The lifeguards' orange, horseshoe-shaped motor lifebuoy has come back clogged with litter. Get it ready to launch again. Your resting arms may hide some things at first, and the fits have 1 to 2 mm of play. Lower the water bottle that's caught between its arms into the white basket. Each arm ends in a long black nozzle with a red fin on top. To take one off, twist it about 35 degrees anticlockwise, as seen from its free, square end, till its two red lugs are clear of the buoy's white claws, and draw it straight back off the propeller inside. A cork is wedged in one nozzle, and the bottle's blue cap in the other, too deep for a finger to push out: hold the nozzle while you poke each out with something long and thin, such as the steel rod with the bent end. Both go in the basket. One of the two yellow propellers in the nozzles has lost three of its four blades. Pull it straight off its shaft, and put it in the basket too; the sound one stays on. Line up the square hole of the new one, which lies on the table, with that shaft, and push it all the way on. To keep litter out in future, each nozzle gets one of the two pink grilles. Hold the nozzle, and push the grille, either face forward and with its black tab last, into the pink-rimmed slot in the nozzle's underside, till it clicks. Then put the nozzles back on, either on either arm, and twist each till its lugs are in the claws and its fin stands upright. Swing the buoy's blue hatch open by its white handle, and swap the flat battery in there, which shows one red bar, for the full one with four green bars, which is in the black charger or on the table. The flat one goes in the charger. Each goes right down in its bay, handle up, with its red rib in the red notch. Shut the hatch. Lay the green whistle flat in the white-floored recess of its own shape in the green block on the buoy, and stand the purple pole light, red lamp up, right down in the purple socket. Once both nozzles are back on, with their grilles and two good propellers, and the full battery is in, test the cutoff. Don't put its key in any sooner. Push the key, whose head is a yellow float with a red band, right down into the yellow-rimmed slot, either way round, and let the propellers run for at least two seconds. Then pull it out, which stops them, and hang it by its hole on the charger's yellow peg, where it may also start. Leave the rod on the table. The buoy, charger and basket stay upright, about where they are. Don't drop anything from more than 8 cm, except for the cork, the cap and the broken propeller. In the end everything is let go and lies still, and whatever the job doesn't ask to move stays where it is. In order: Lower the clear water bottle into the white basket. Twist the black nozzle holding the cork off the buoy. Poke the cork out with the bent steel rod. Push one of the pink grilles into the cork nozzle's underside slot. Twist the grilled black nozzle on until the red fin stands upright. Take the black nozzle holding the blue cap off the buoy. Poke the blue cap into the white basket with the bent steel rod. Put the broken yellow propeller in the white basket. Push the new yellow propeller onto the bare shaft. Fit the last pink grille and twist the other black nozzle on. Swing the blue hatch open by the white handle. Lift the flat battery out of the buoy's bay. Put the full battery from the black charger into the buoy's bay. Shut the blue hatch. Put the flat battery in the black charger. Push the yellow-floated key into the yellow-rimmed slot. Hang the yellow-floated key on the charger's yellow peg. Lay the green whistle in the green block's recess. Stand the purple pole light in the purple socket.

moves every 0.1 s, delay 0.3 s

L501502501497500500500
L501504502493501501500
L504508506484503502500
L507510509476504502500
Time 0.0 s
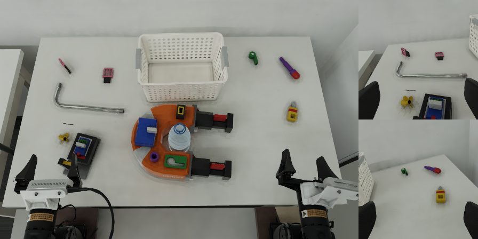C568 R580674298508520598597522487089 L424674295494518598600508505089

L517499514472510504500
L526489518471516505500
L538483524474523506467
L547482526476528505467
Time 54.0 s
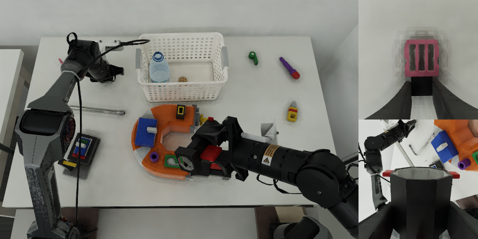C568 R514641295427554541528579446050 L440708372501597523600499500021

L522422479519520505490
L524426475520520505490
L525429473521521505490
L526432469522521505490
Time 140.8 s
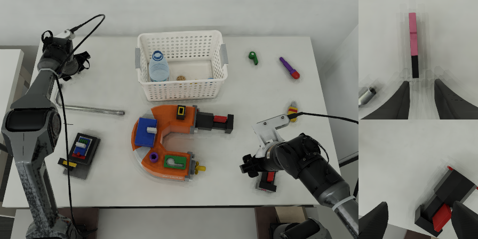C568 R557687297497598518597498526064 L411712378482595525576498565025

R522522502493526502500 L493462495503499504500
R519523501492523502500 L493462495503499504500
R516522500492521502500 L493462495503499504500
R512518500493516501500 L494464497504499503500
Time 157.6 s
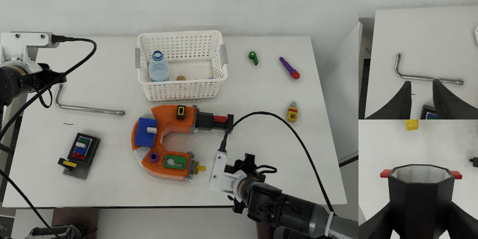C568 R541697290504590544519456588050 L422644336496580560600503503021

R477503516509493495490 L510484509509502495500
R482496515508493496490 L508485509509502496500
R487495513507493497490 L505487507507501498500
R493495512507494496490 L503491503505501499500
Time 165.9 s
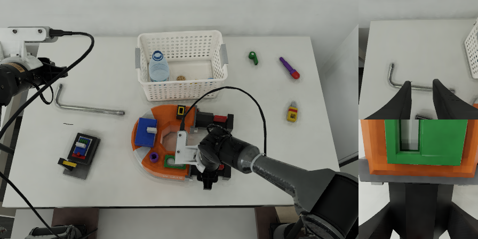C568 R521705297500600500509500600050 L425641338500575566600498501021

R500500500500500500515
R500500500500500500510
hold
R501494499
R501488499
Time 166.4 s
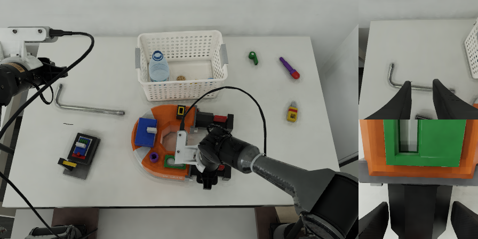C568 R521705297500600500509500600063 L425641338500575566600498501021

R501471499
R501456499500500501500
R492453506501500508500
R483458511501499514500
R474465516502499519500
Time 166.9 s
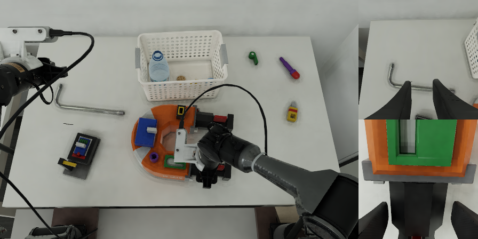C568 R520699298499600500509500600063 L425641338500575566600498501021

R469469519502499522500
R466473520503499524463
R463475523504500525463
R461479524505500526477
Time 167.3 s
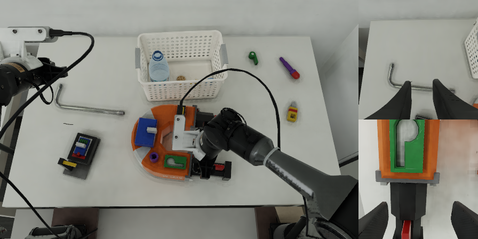C568 R514688302483599500509501600063 L425641338500575566600498501021

R460482525504500527495
R460487526504501527500
R460489526504501526500
R465491523504502524500
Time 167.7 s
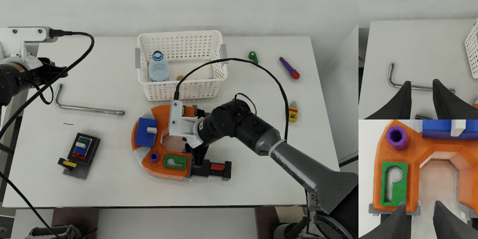C568 R503683309458591502507501600026 L425641338500575566600498501021

R469493519503502521500
R477493513502502516500
R484492509501502512500
R490491505500502508500
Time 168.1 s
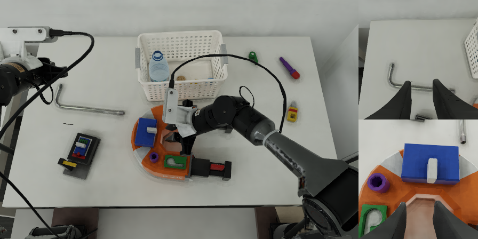C568 R492683316437578505506499600026 L425641338500575566600498501021

R494491502499502506500
R495491500499502505500
R496490499499503505500
R496490499499503504500
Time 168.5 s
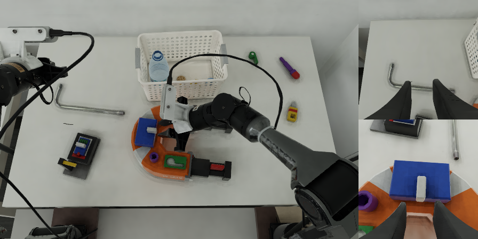C568 R489684319432573506506498600026 L425641338500575566600498501021

R496490499498502504500
R496490499499502504500
R497491499500501503500
R498492500
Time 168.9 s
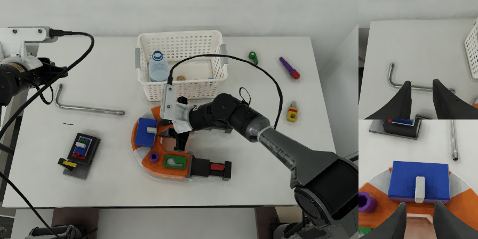C568 R489684319431573506507499600026 L425641338500575566600498501021

R499495499
R500497499
hold
hold
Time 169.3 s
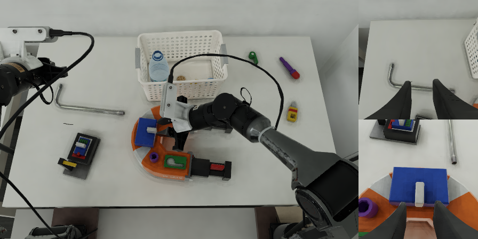C568 R488682319430571507508499600026 L425641338500575566600498501021

hold
hold
R494506501
R489511501499501500500
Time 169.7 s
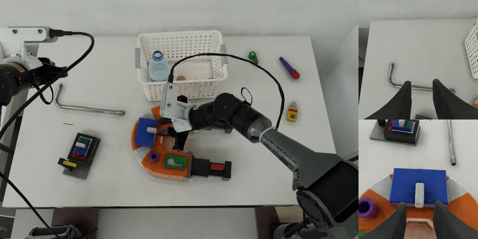C568 R488682319430571507509499600026 L425641338500575566600498501021

R486515501
R485517501
R488514502
R490509502
R493505502
R495503501
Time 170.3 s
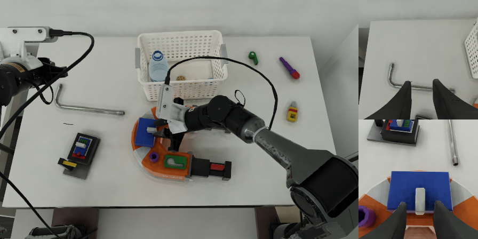C568 R485686319430571507511501599026 L425641338500575566600498501021

R496502501
R496502500
R497502500
R497502500
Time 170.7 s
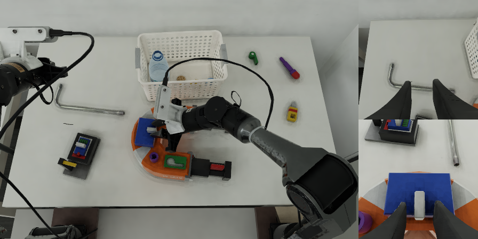C568 R484687319430571507511501599026 L425641338500575566600498501021

R497502501
R498501501
hold
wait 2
R500500500500500501495
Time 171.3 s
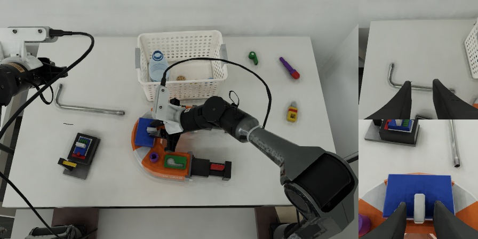C568 R483687319430571507510500600026 L425641338500575566600498501021

R500500500500500501495
R500500499499500501495
R501501499499500500495
R501502499499500500495
R501502499499500500495
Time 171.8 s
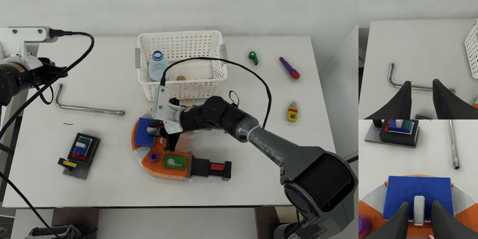C568 R483687320429570507509500600019 L425641338500575566600498501021

R501502499500500500495
R501501499500500500495
R501501500500500499495
R501501500500500499495
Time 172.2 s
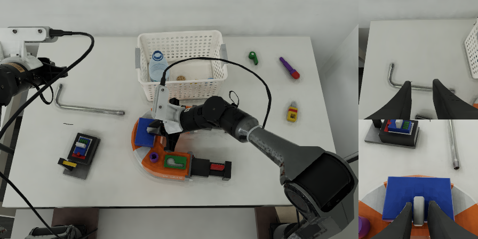C568 R483687320429570507510500600013 L425641338500575566600498501021

R501501500500501500495
R501501500500500500495
R501501500500500499495
R501501499499500499509
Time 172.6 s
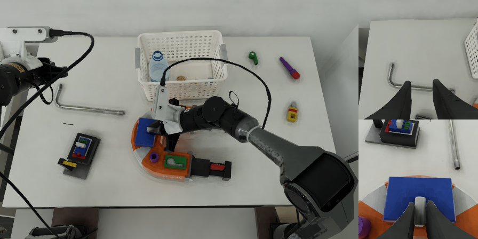C568 R482687319429570507509500600010 L425641338500575566600498501021

hold
hold
hold
R496495501500500498500
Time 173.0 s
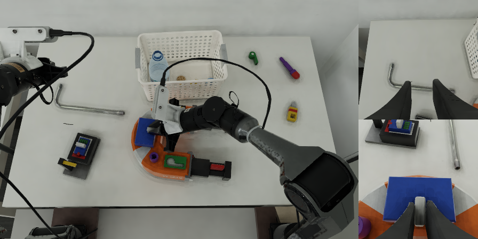C568 R482687319429570507510500600010 L425641338500575566600498501021

R491490501500500496500
R486486502500500494500
R482483503500500494500
R478482503500500495500
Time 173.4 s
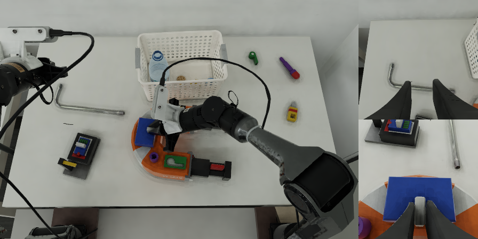C568 R482686319431572507510500600010 L425641338500575566600498501021

R475483503500500496500
R473486503500501497500
R473489503500501497500
R473492503501501496500
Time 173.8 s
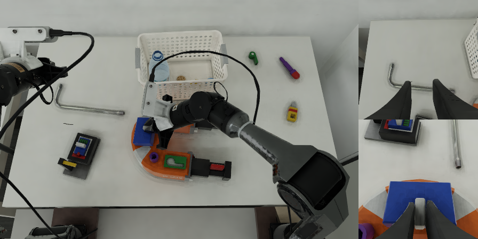C568 R478683320438579505509501600010 L425641338500575566600498501021

R473495504501500496500
R473498504501500496500
R474501503500500496500
R477503503501501496500
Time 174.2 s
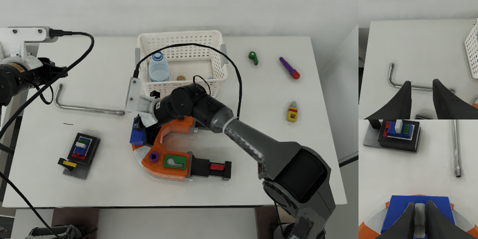C568 R471681321444583504509501600010 L425641338500575566600498501021

R479504503501501496500
R484503503501500497500
R488502502
R493500501
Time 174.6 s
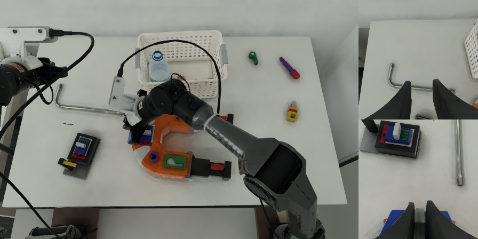C568 R464683321449586504510501600010 L425641338500575566600498501021

R495498501
R495498501
R496498501
R496497501
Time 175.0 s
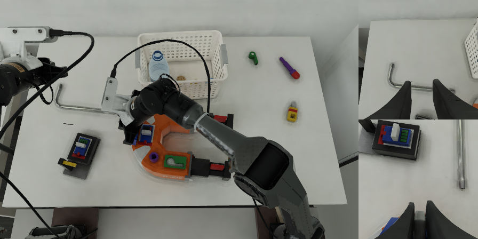C568 R462684321451587503510502600010 L425641338500575566600498501021

R496498501
R496498501
R496497501
R497497501
R497497501
R498497501
R498497501
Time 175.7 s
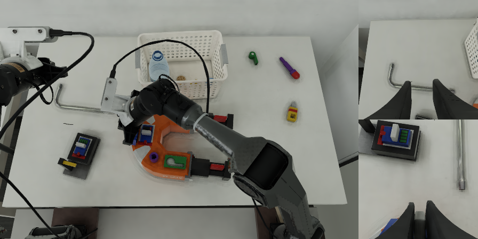C568 R461685322451587504509501600010 L425641338500575566600498501021

R498497501
R499497501
R499497501
R499497501
R499497501
R499497501
R499498501
R499498500
R500498501
R500498501
R500498501
R500498501
R500498500
R500498500
hold
R500498500500501500518
R500499500500501500518
R501499499500500499509
R502500498
R502500498
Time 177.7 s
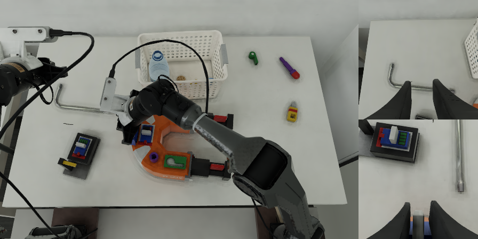C568 R461684322450587505510500599027 L425641338500575566600498501021

R503501498
R506497498
R508492498
R516475498500500502500
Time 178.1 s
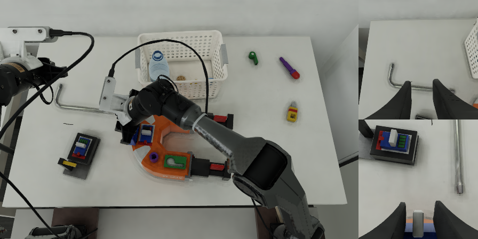C568 R461684322450587505510501599027 L425641338500575566600498501021

R524460496501500505500
R540468496501500509500
R551485496501499512500
R547515498501500512500
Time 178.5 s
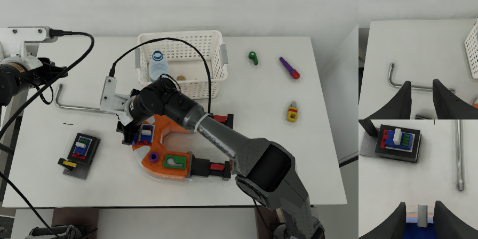C568 R464677320449586505510500600027 L425641338500575566600498501021

R538536501501500512500
R523538502501501509500
R514533503500501506500
R507522503500501504500
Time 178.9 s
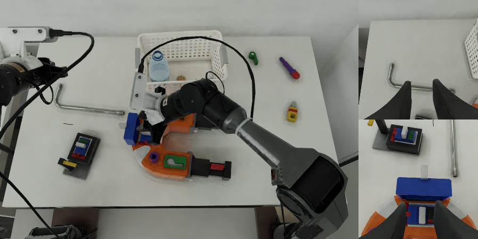C568 R479676318438578505508500600027 L425641338500575566600498501021

R504516502499501503500
R503512500
R503509499497501500500
R503508499496501500500
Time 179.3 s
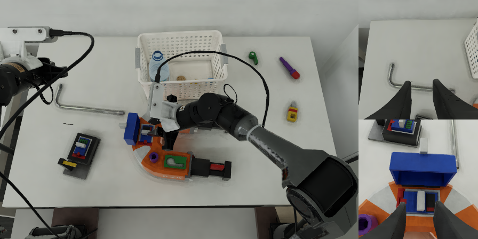C568 R482683319433574507508497600027 L425641338500575566600498501021

R503508499496501500500
R503508499496501500500
R503509498496501500500
R502508498496500499500
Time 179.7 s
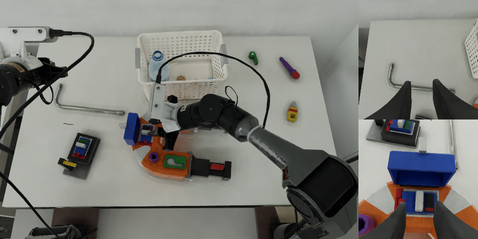C568 R483683319433574508508497600027 L425641338500575566600498501021

R501507498497500499500
R500505498
R500505498
R500504498
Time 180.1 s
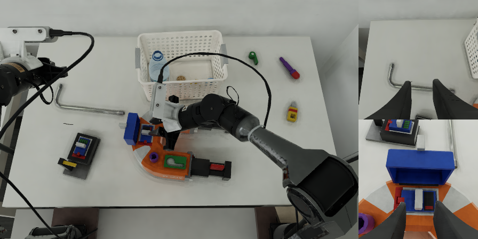C568 R483683319432573507509498600027 L425641338500575566600498501021

R500502499
hold
hold
hold
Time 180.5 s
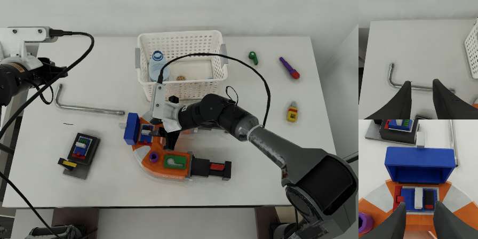C568 R483684319433574507509499600027 L425641338500575566600498501021

hold
R497504501
R494508501499500501500
R489513501
R485515501
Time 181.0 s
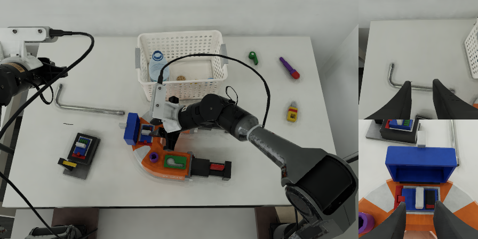C568 R483685319433574506509500600027 L425641338500575566600498501021

R484514502
R483510502
R486504502503499501500
R489499502503499502500
